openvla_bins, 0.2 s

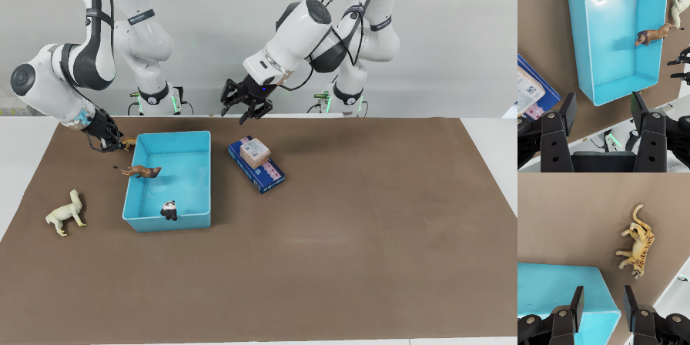R -444 -103 987, 19 30 93, -32 -88 35, 42. L -72 -155 851, -57 52 64, -82 -32 -48, 56. Camera 873, 3 -59 -81

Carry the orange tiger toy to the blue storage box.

122 124 136 126 131 125 122 128 128 128 128 128 128 162
